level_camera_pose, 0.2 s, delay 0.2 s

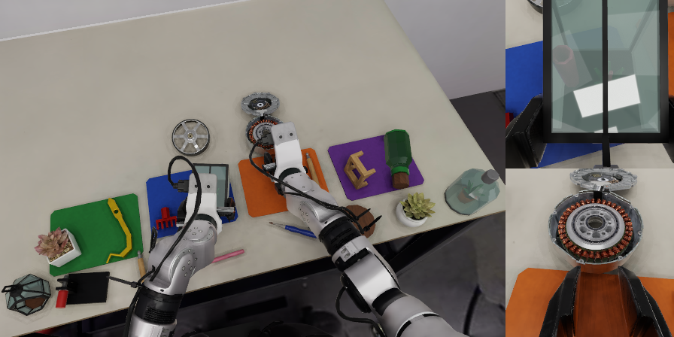R 50 685 417, -23 49 84, 96 0 27, 34. L -86 671 296, 1 67 74, 100 1 -3, 72. Camera 712, 0 88 48, 100 0 0
R512671354477549584596500527034 L479668324501567574600501497072

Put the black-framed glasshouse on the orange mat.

R513671358477549584596499526033 L479665326501564577600500498031
